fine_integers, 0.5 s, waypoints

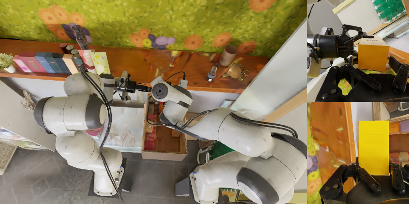R 408 -36 449, 51 -18 -84, -84 9 -53, 61. L 417 54 472, -8 -100 -6, 52 1 -85, 88. Camera -148 35 1288, 51 2 -86, 7 -100 2
40831,-3647,44869,-18096,20960,-7114,6083,41655,5409,47165,6363,19800,-19077,8760

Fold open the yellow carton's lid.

40810,-3654,44869,-18100,20959,-7105,2021,43088,4130,45851,6731,19250,-19536,8725
